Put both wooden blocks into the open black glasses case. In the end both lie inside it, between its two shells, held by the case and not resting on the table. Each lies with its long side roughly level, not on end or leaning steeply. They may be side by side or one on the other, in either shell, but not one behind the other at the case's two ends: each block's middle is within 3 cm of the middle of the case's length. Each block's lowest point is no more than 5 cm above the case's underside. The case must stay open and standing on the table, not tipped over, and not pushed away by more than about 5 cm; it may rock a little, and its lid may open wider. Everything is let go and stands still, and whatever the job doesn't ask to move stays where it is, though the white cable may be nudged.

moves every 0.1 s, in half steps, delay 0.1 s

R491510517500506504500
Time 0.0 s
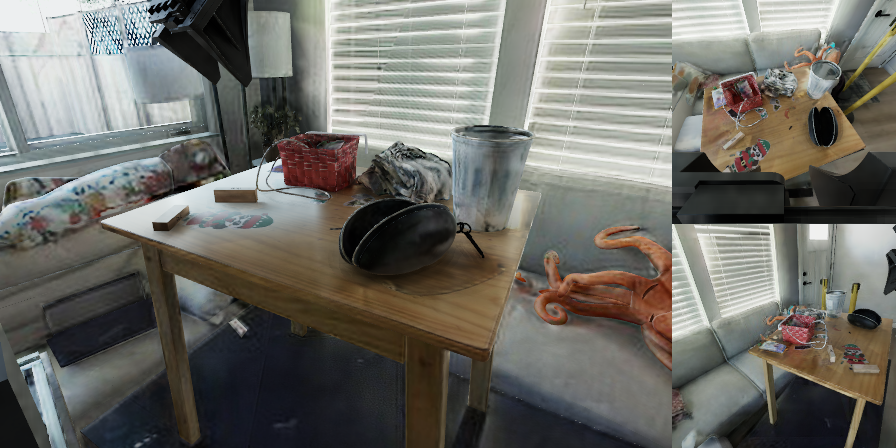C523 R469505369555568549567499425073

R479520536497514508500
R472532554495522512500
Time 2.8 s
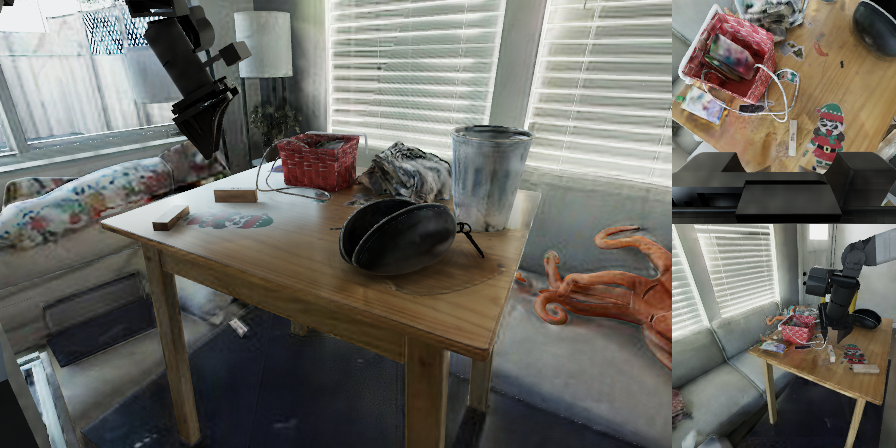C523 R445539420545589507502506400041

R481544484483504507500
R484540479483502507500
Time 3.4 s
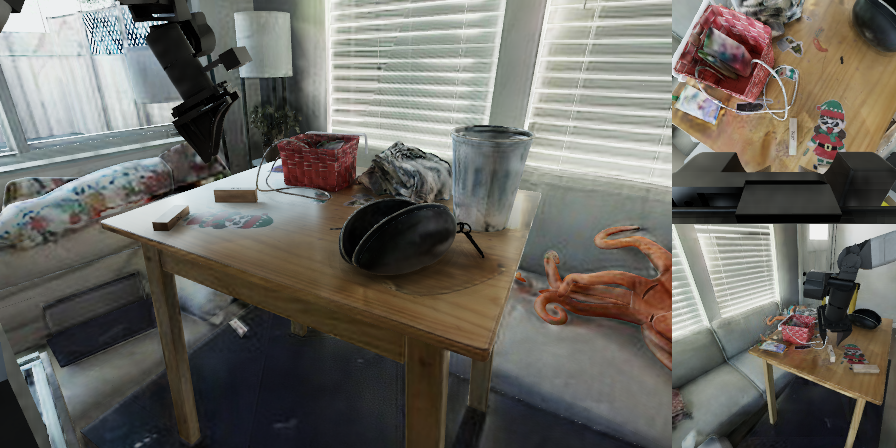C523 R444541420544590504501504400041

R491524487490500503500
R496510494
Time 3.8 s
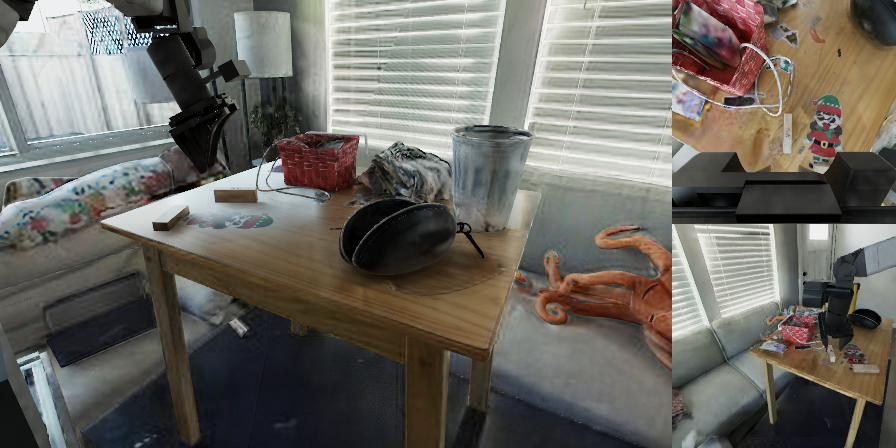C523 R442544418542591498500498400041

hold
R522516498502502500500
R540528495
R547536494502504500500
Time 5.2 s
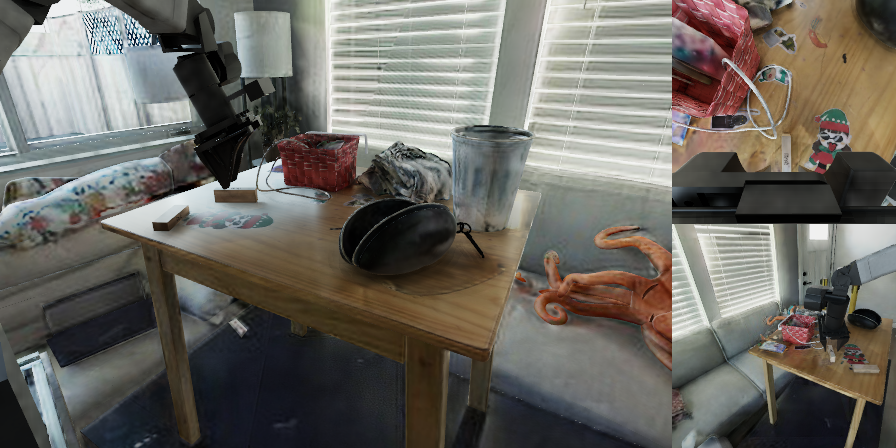C523 R452551417542591499497500400041

R520524496
R516520495
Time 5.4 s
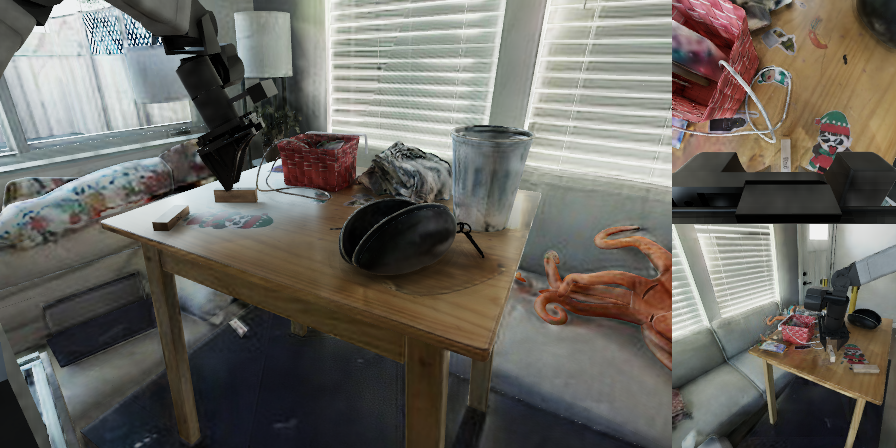C523 R453552417542591499497500400041

R514518495
R514518495
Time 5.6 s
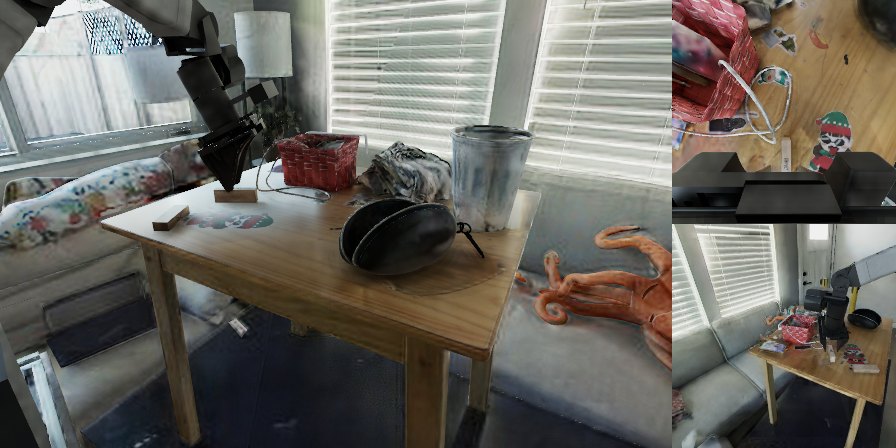C523 R454553417542591499498500400041

R512516495
R508510497
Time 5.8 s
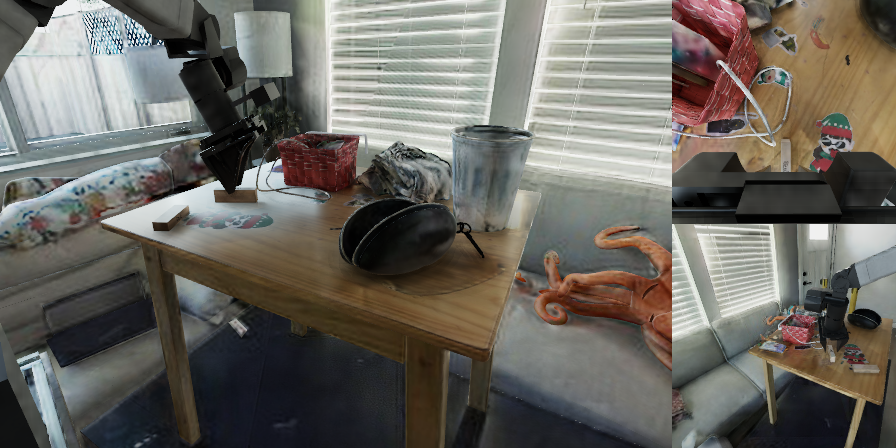C523 R455554416542591499498499400041

R502504498
hold
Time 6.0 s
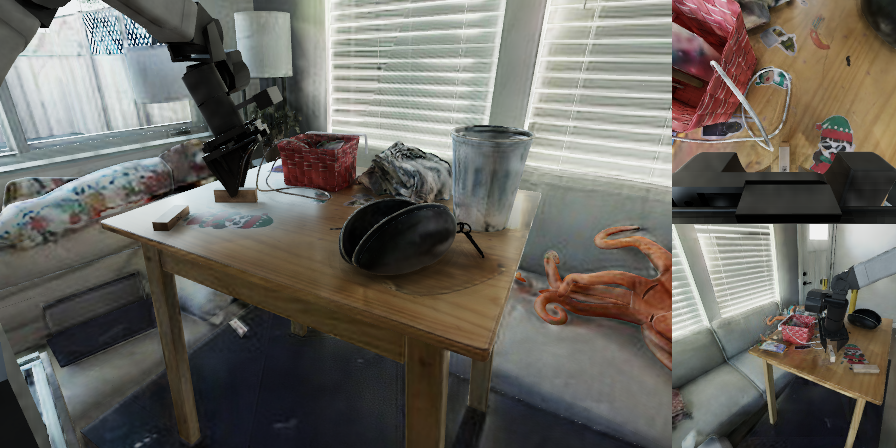C523 R455555416542591498498499400041

hold
hold
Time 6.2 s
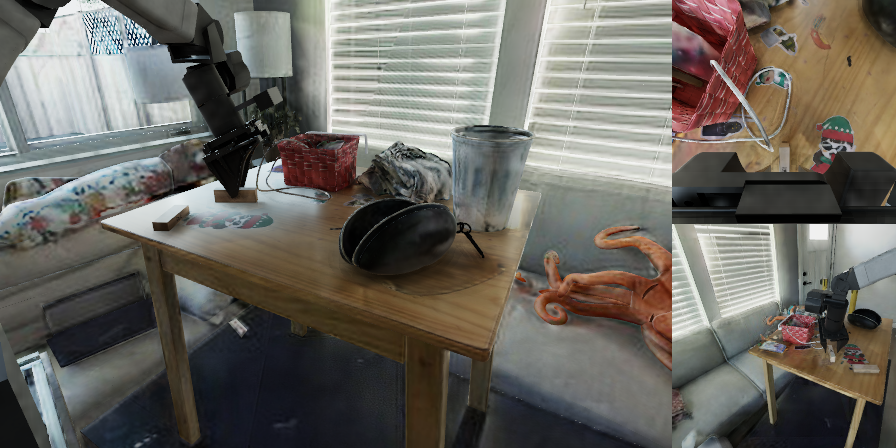C523 R455555416542591498499499400041

R498498500500500500460
R498498500500500500460
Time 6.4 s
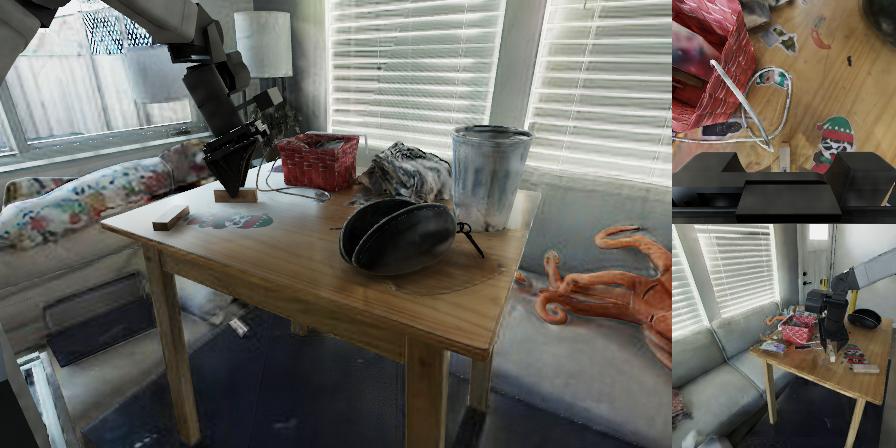C523 R455555416542591498499499400034

R498498500500502500473
R498498500500500500488
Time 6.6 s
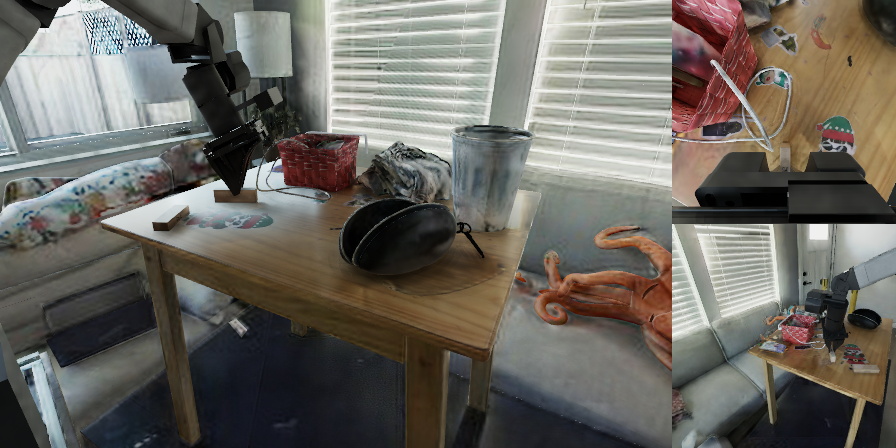C523 R455555416542591499499499400012

R498498500500500500488
R498498500500502500489
R498474496
R497450492
R502418478500494500490
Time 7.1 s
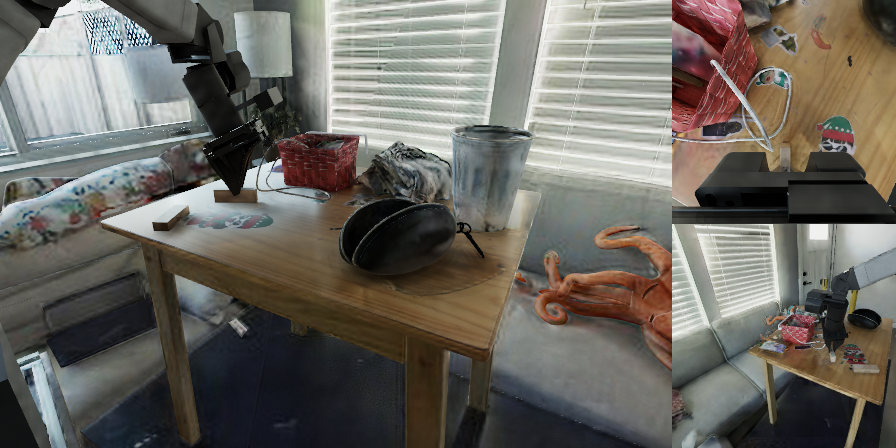C523 R455555416542591498499499400012

R511384467500488498490
R536362447506480496490
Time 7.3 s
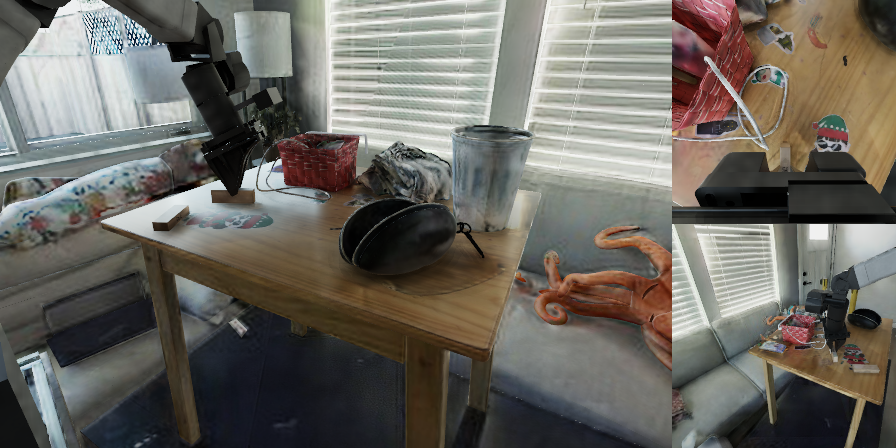C523 R454554413540592495501494400012

R539370459510484495490
R555370444512480495490
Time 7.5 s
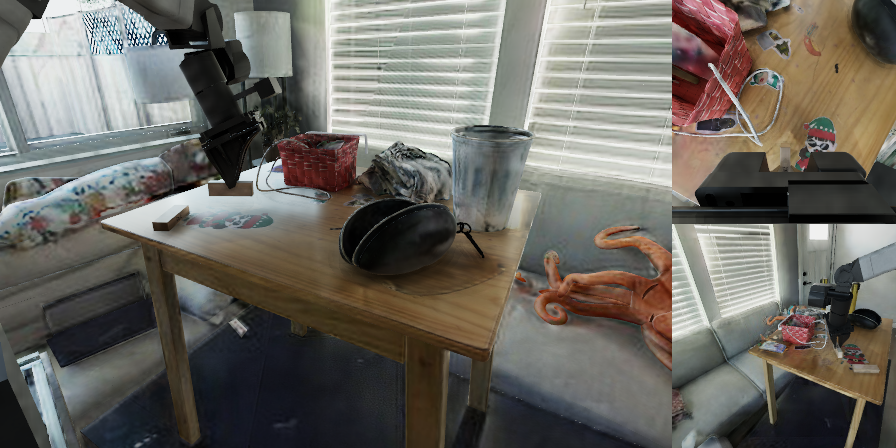C523 R458545410541591499504497400012

R551408432504478496490
R550436422500474500490
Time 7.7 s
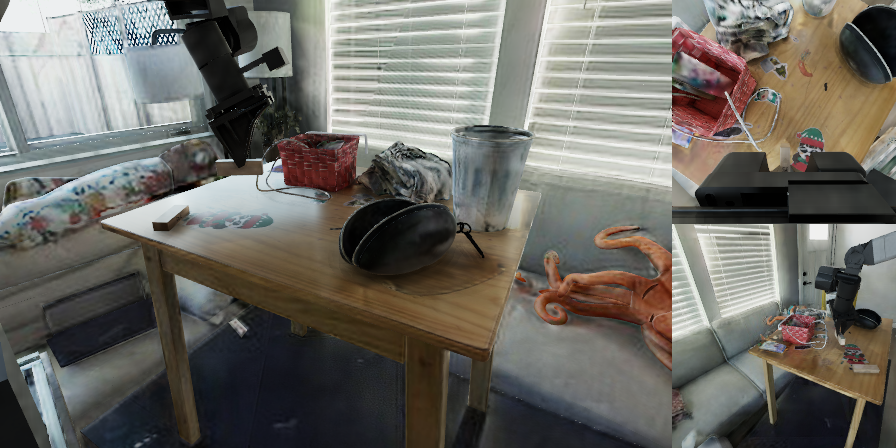C523 R461539407542591502507499400012

R552450420500472500490
R540456451504478498490
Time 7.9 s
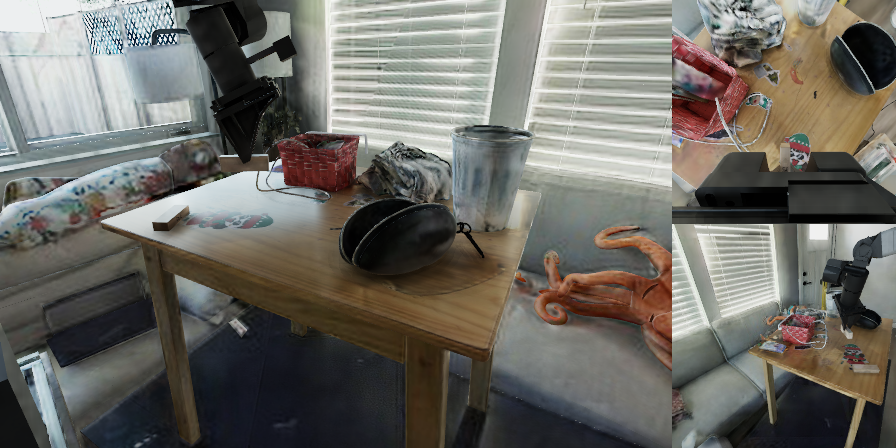C523 R465537400540592502511497401012

R545454461508476495490
R551454466511474493490
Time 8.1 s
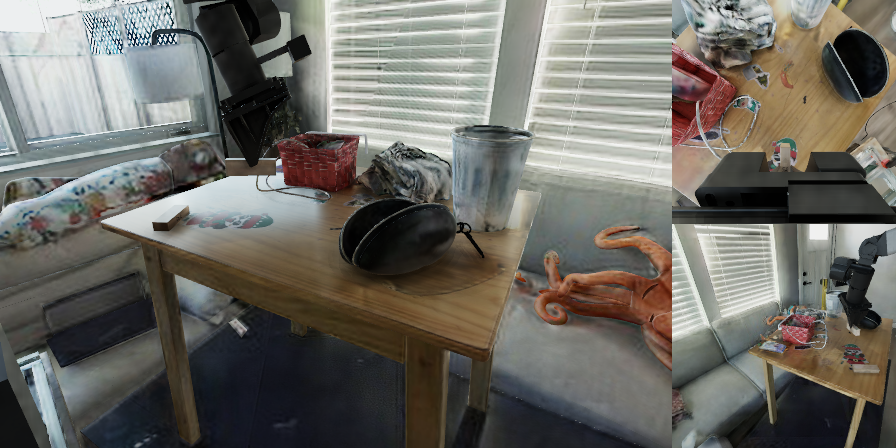C523 R470536394538592502516495401012

R560456454511472493490
R551456462511480493490
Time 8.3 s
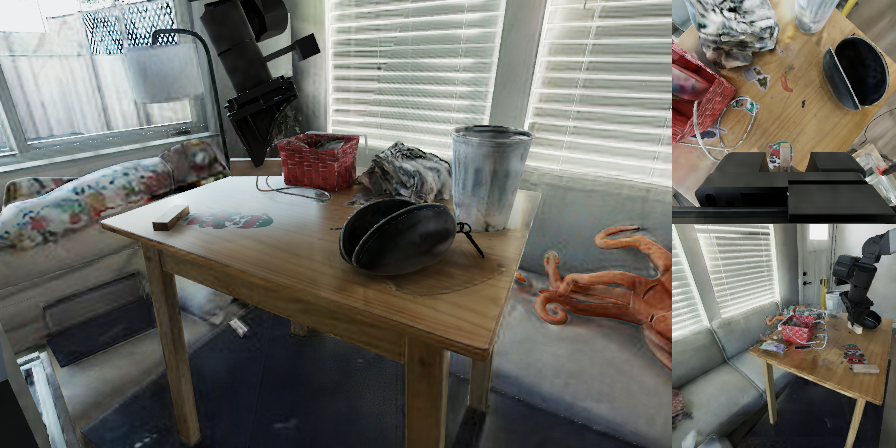C523 R473536391537593504522496403012

R557456462511480491490
R559458464511476491490
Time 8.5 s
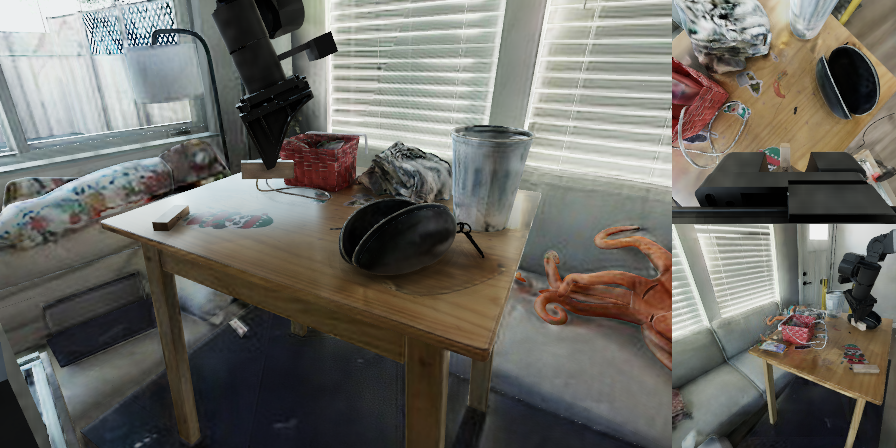C523 R477535387536593505523496403012

R568460457511474491490
R555462466509480491490
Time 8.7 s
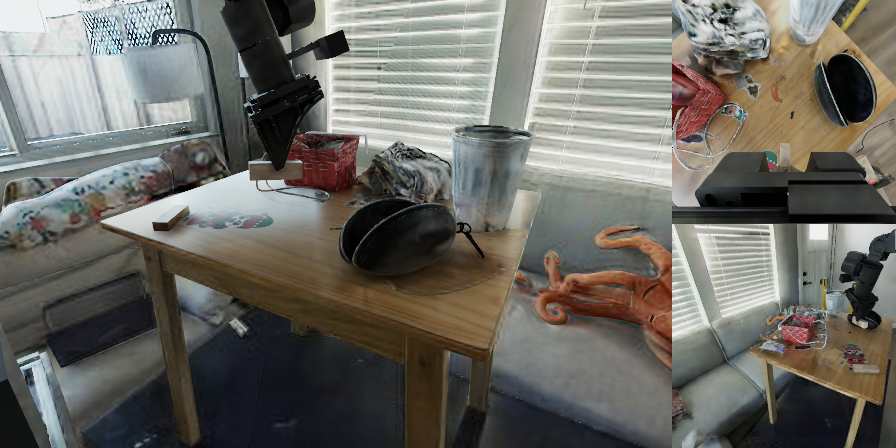C523 R480535385536593508528497404012

R557462464509478491490
R559464466509474491490
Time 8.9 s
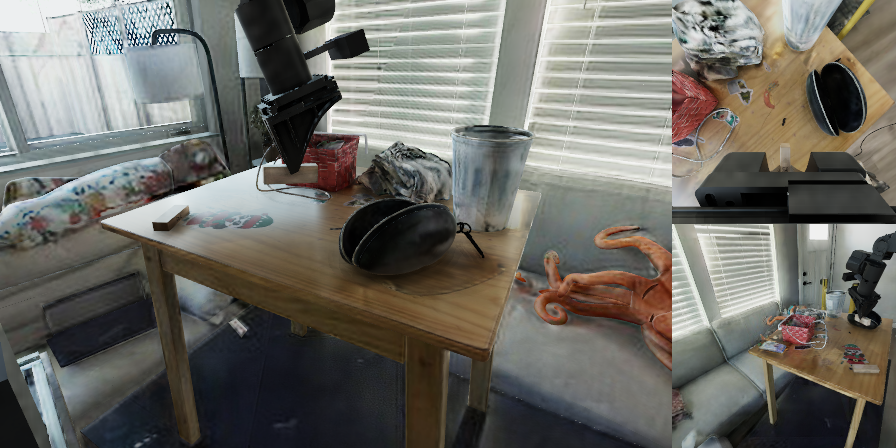C523 R486535380535593509531497405012

R569466461509472491490
R560466471509480491490
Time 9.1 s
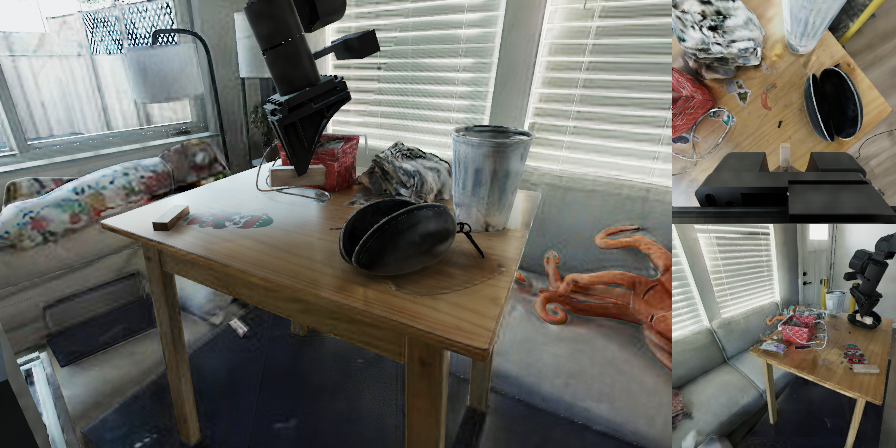C523 R488535377534593512536499407012

R568468471509480489490
R576470478509476489490
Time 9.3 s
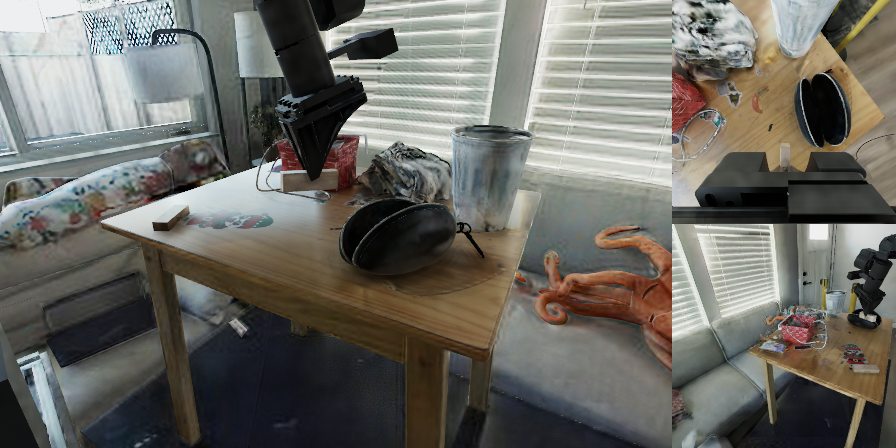C523 R493535372533593513539499408012

R584474478509474489490
R576482480507480490490
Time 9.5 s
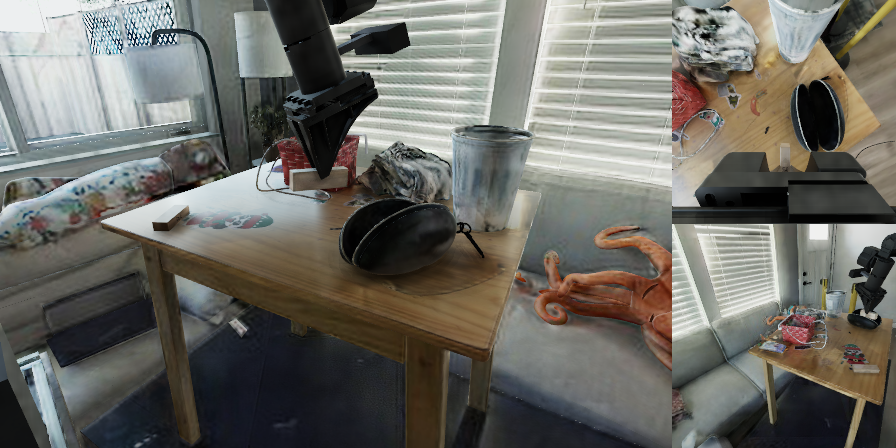C523 R497533370533593516543500410012

R566488479503482492490
R553490486502482494490
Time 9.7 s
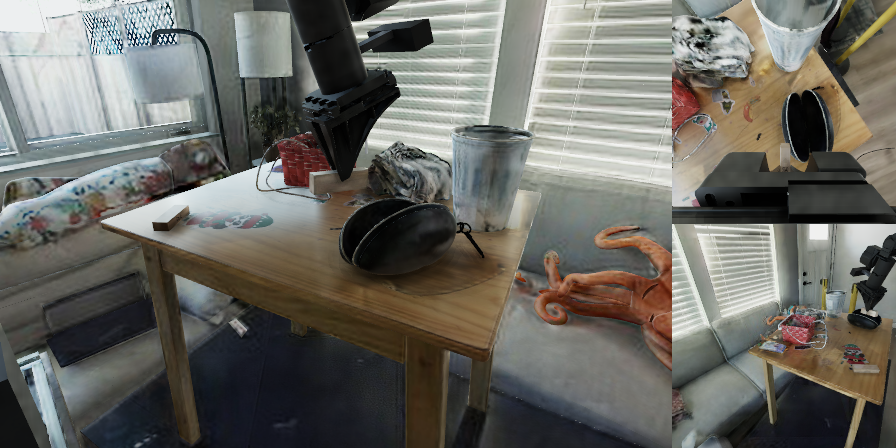C523 R503534366534592518547500412012

R549486492502482494490
R543486487502484494490
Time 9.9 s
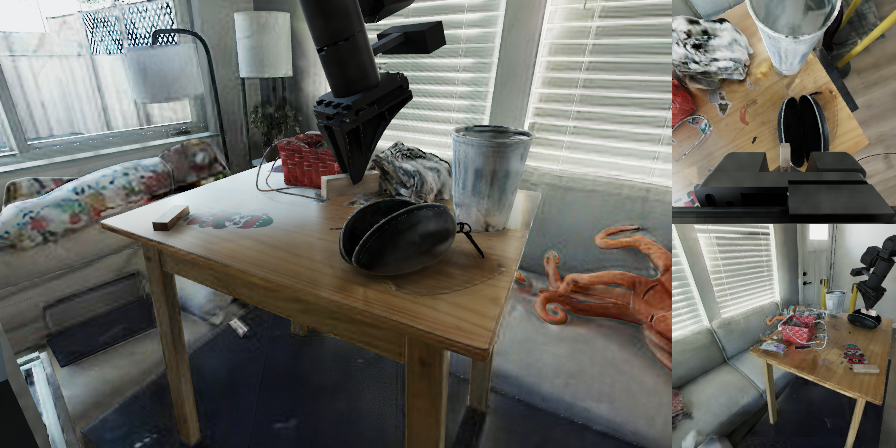C523 R506534366534592519549500413012

R535486485502488496490
R529486486502490496490
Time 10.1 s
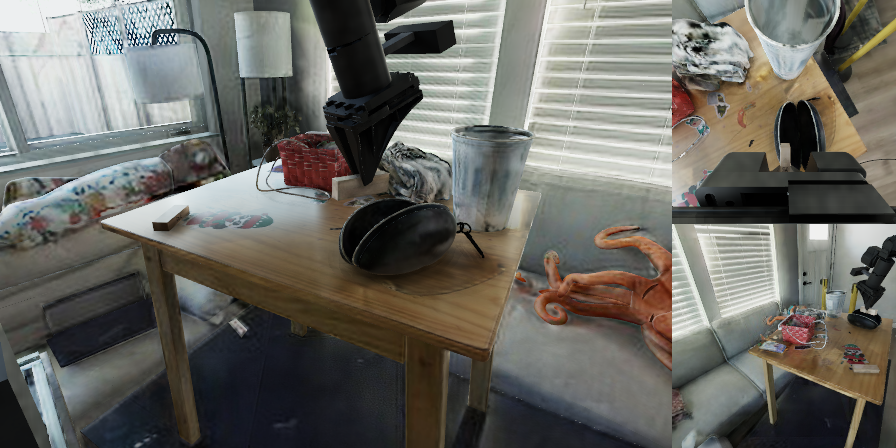C523 R509534365534592521553500415012

R527488490502492498490
R523488492500492498490
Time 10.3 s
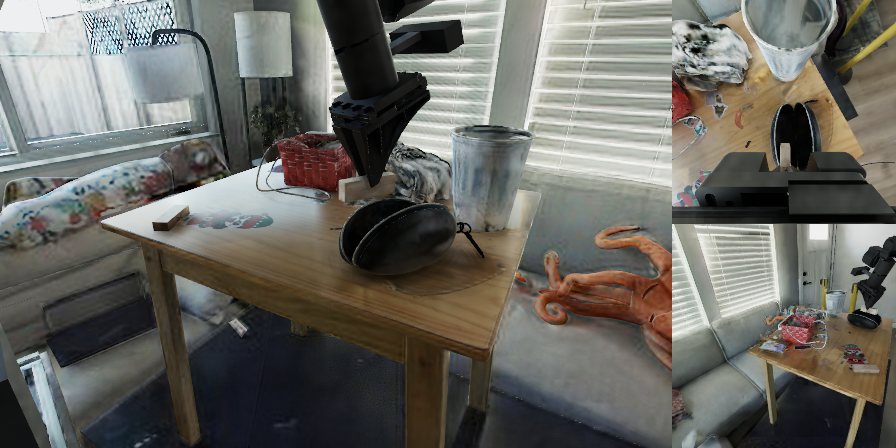C523 R510534364534592522554501416012

R523488490500492498490
R521488488500494498490
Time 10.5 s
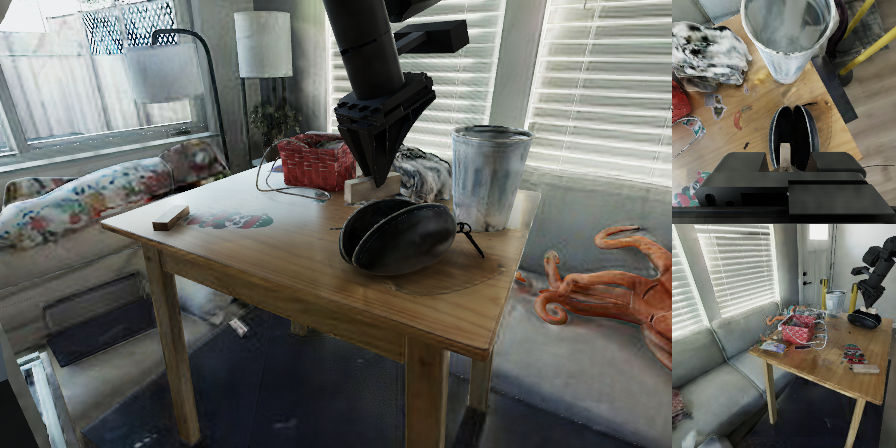C523 R512534364534591523555501417012

R517488487
R513488491
